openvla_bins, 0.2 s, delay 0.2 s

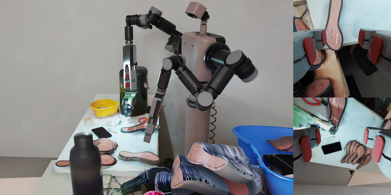R -103 -59 1900, 2 99 13, 34 11 -93, 106. L 13 203 1602, -21 87 45, 26 -40 88, 82. Camera 889, 0 -94 -34

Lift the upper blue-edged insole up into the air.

128 128 128 127 129 128 255 128 128 128 128 128 128 206
